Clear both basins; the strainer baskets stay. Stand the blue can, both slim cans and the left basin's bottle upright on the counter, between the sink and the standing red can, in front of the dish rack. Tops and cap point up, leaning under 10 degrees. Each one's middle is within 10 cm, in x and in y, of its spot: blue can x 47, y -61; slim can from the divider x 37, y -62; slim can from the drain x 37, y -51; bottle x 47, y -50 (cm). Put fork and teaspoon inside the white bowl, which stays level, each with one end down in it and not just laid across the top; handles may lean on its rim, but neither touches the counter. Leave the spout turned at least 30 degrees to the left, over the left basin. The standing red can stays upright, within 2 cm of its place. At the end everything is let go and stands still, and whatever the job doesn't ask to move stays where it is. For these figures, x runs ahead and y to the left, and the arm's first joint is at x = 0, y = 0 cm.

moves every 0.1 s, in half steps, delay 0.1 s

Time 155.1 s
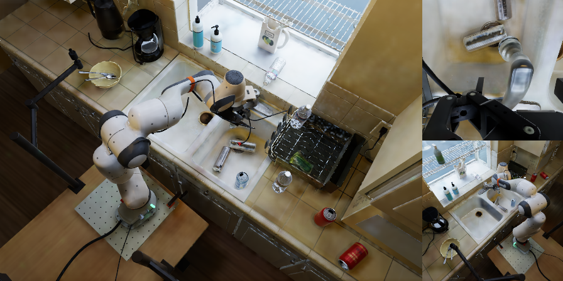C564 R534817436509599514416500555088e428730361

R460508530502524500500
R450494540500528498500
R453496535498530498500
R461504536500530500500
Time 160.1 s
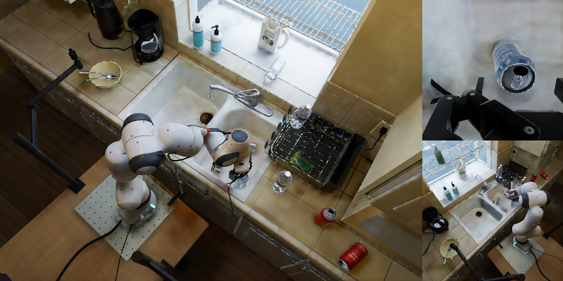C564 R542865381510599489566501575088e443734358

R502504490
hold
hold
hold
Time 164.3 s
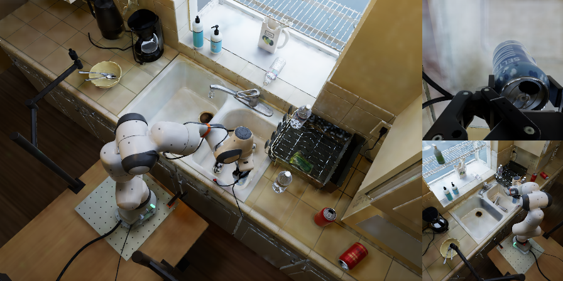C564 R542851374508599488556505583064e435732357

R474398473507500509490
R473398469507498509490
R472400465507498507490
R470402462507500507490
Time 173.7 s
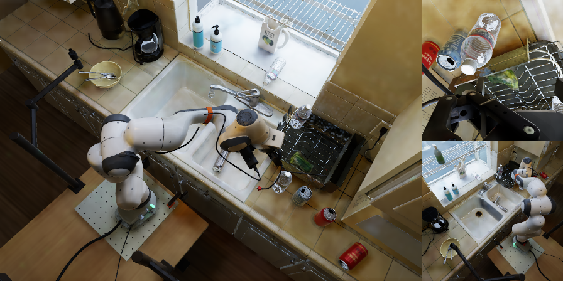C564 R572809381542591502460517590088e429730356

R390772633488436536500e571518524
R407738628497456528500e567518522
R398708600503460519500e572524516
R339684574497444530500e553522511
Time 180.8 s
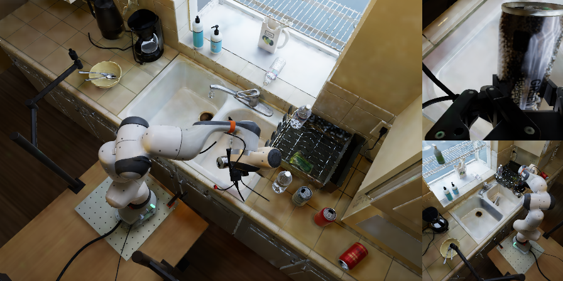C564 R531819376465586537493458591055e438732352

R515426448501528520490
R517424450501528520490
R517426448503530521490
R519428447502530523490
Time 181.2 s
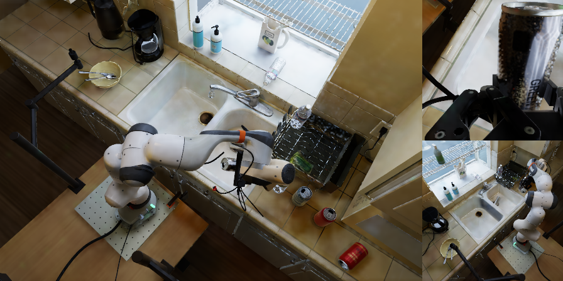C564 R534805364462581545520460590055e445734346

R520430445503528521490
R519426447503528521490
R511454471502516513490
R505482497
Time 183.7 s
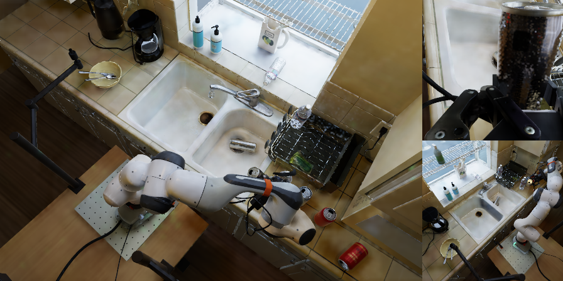C564 R563806345481555582581461544055e465752324

R615576418536566537490e549592427
R602576414534560536490e539592436
R583570419531550532490e529584448
R560554433524538524490e519564463
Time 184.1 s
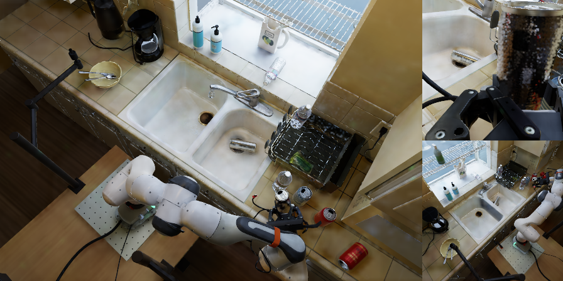C564 R584823328511531595598481495055e473768311

R533530459514522515490e510538479
R515508486503508505490e505514495
R504496503
R502498502
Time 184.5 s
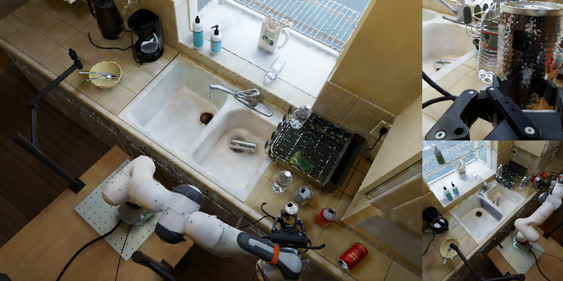C564 R589827323518526595598487485055e475775307

hold
hold
hold
hold
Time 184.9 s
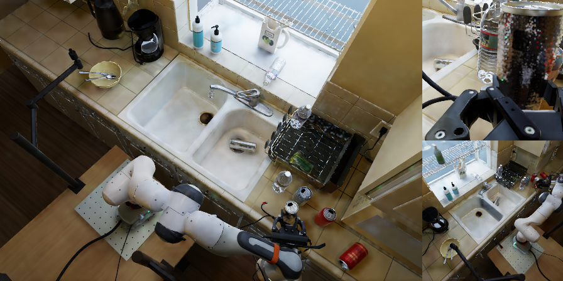C564 R589827322518526595598488484055e476777308

R515514505505500507490
R529526511507500515490
R531538511508500514490
R521536506506500511490
R506522499503502507490
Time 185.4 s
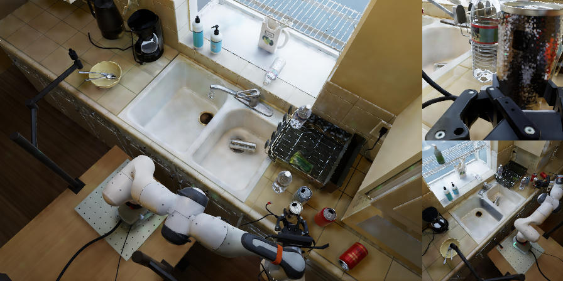C564 R593834325517523596599498483055e479784307

R504516499501500504490
R502512500
R502512500
R498508500500500500533
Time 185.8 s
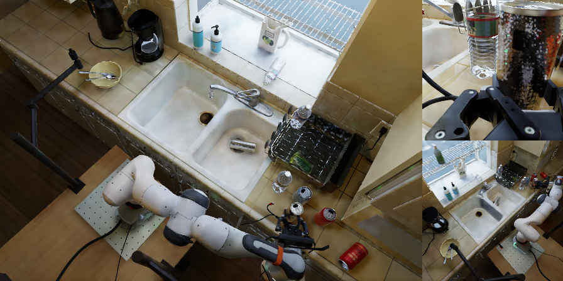C564 R594837325517522596599500483055e480787307

R498502500500500500533
R498500500500500500533
R500500498500500500526
R500500498500500500516
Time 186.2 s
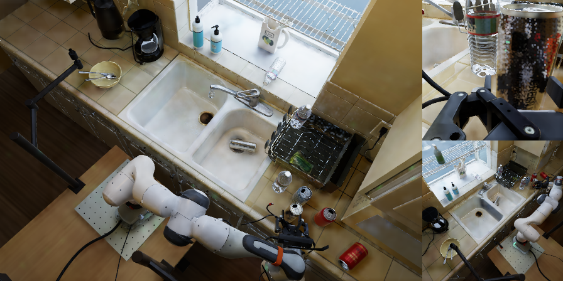C564 R594838325516522596599500483081e480788307

R500500498500500500507
hold
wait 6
R498484489
R496470479496500499500
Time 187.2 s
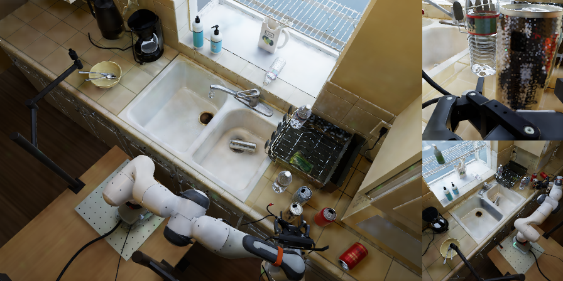C564 R594837324517522596599500483088e480787307

R493438472493500495500
R489418480489498492500
R491406503485498491500
R494408521483500491500
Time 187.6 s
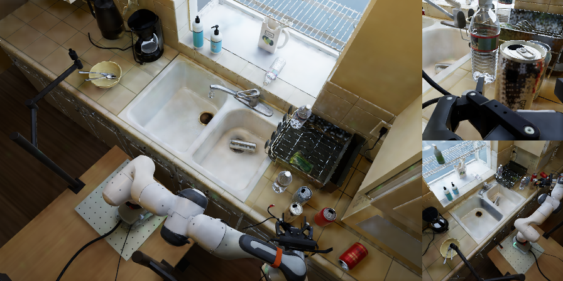C564 R593820320517528595599493484088e477779308

R499414542483502491500
R499418551484502489500
R498426557486500489500
R500430559485500491500
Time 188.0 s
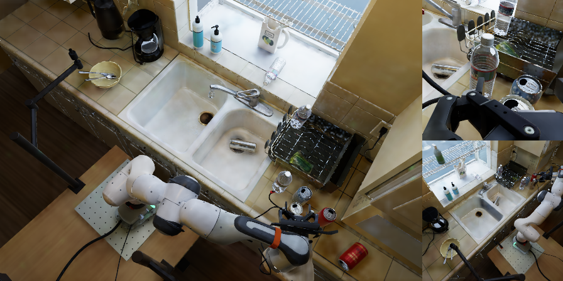C564 R593802330520537591598484485088e472764315

R502432561485500491500
R503430565485502491500
R502432569487502492500
R502436569487500492500
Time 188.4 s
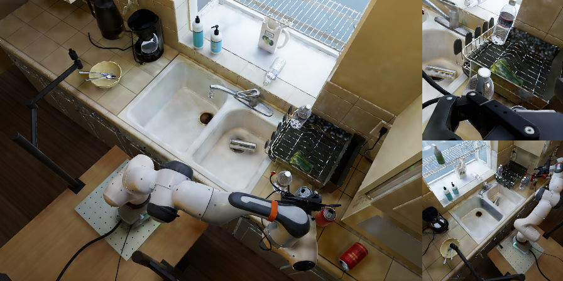C564 R593786343522544587596476487088e467753324

R501466541493500495500
R500496510
R500512490
R501504496
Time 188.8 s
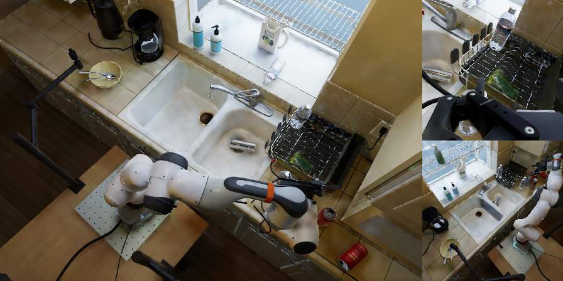C564 R593782348523546585596474488088e464749328

R501496504
R499498504
hold
hold
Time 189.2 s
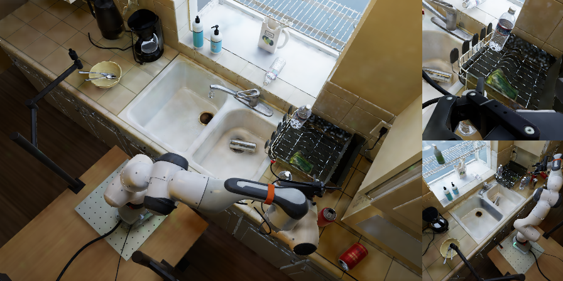C564 R593782348523546586596473488088e465749329

R497516528496496499500e500496510
R485558599482480499500e500488536
R459614692464460496500e498476573
R423654759449440487500e487466601
R374668771443426478500e469460612
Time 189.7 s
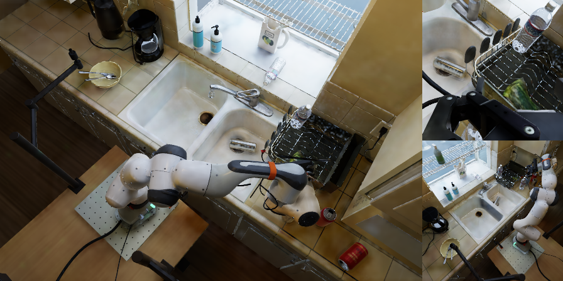C564 R584802384501564577593470523088e463746340

R335664741444414472500e451460605
R317646700449410467500e442464591
R326622653459414467500e441470571
R359588600470430473500e447478548
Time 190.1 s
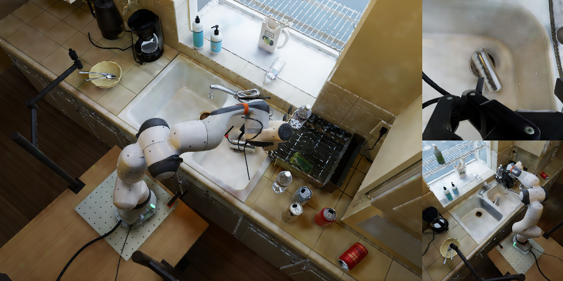C564 R547833430479589540548474584088e455740358

R417550547483456483500e467488525
R476516508493484493500e489496506
R503500492
R503500494
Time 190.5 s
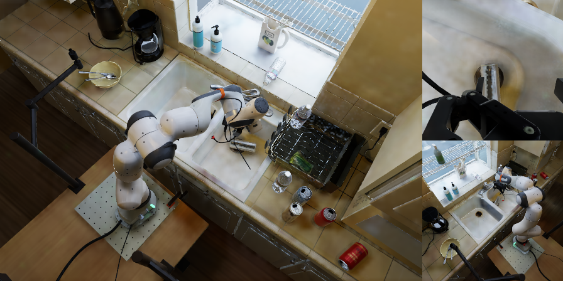C564 R537839435479593529530478593088e450737363

R497500504
hold
hold
hold
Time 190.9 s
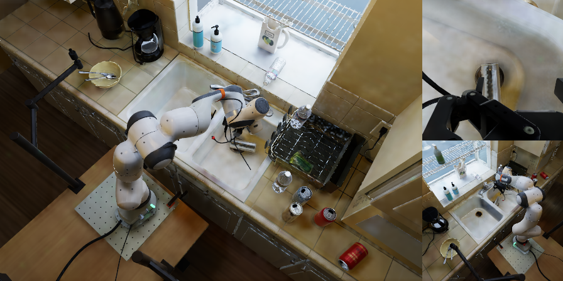C564 R536839436479593529530478593088e451738363

R509524497496500497500
R516544499495500493500
R520560501493500491500
R518556501492498488500
R516550499491498490500
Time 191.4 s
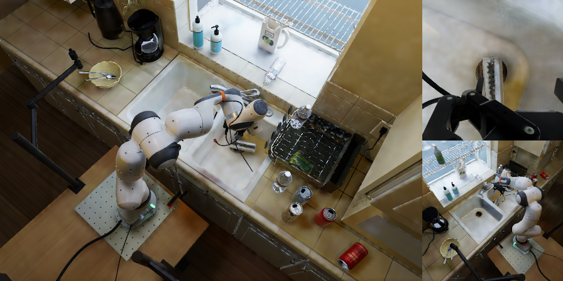C564 R540849436484596525528480594088e454740364

R516552499491500490500
R516554499493500491500
R516554499491500490500
R514552500493500491500
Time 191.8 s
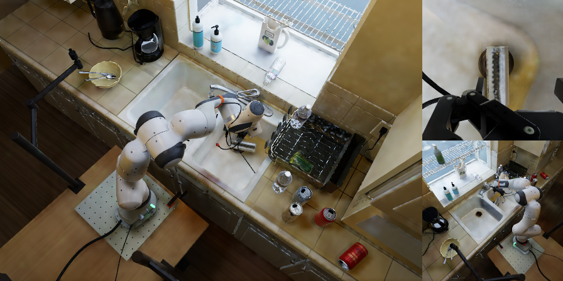C564 R543860435490598519526484595088e458743366

R516552501493500491500
R516554499493500491500
R516554499491500490500
R514554500491498490500
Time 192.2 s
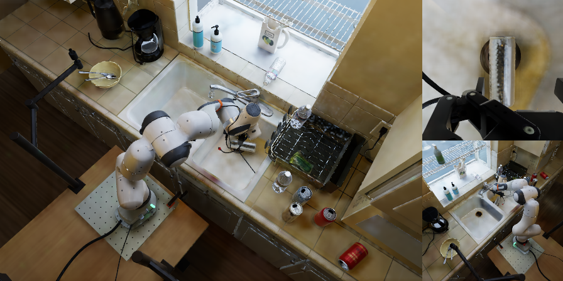C564 R546871435497599515525487596088e463746369

R514552500493498491500
R514552500493500491500
R514552500493500493500
R512554502493500493500
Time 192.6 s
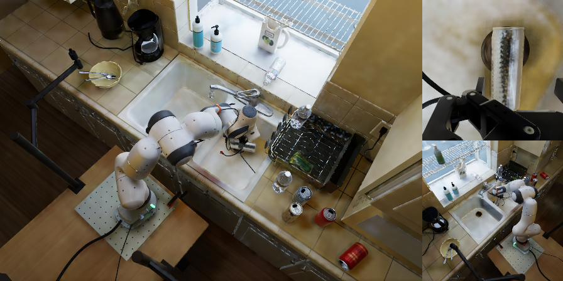C564 R549882435502600510524490597088e467751372

R514552502495500493500
R512552500495500493500
R510548500495500493500
R508532501497500495500
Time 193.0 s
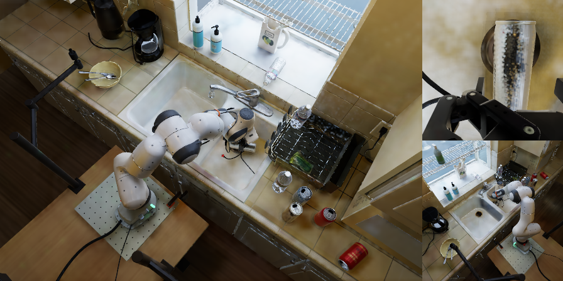C564 R551893435506600506523493597088e471756376

R506524501
R506520501498500498500
R506522501
R504520503498500498500
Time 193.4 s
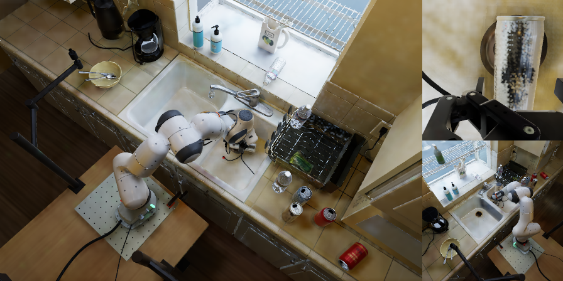C564 R552898436508600505523493597088e473759378

R504514501
R504508499
R502510502498500498500
R502512500
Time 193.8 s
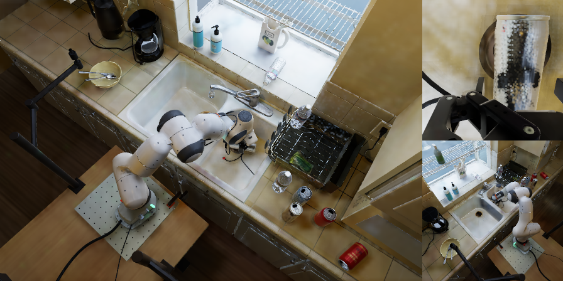C564 R552900436508600505523494597088e474761379

R502516502
R502512500
R502504500
R500498500
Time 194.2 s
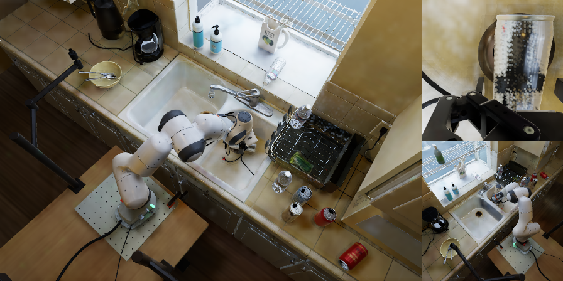C564 R552902436509600504523494597088e475762380

hold
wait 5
R500500500500500500460
R500500500500500500460
R500500500500500500460
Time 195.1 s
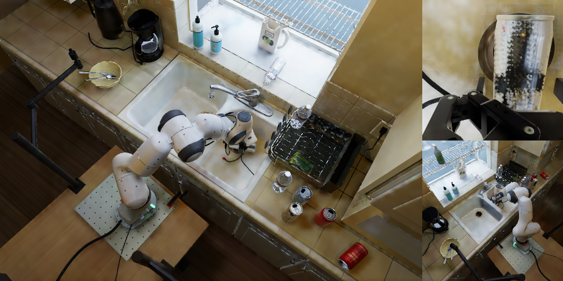C564 R552902436509600504523494597076e475762380

R500500500500500500460
R500500500500500500460
R500500500500500500460
R500500500500500500460
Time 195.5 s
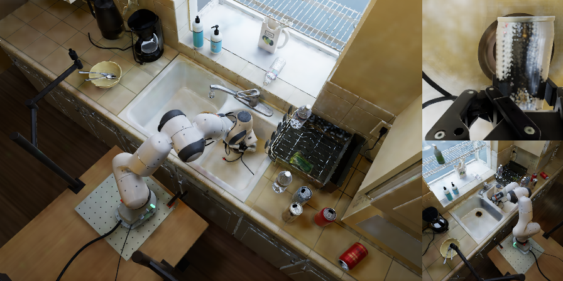C564 R552902436509600504523494597055e475762380

R500500500500500500460
R500500500500500500460
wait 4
R498484500
R498466498504500501490
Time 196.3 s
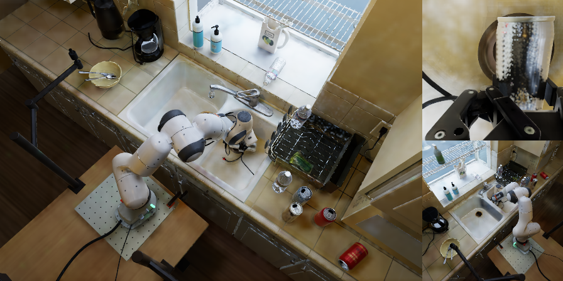C564 R552901436509599504523494597055e474760379

R489424492511506504490
R480398484519510509490
R470386473524512512490
R464394472526514513490
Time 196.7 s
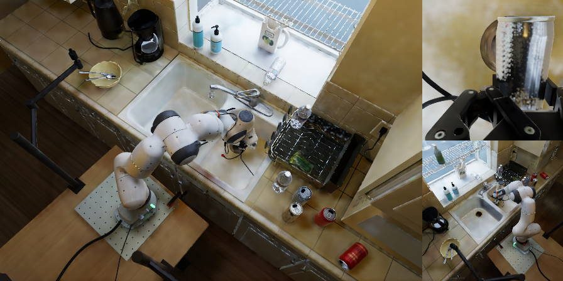C564 R550882433506599515531484594055e466750371

R459402469531514511490
R455402466532514512490
R450402459532516514490
R449406457532516514490
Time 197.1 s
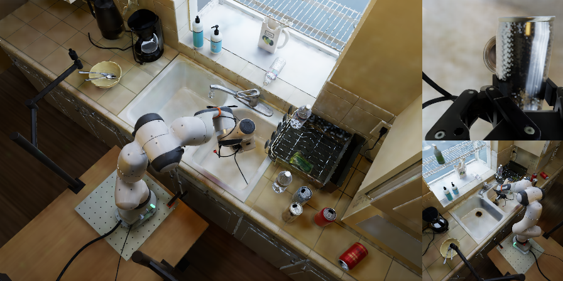C564 R541862425501594535544468584055e451738361

R447410456534516512490
R447412454534516512490
R446414448532516512490
R446414448532516512490
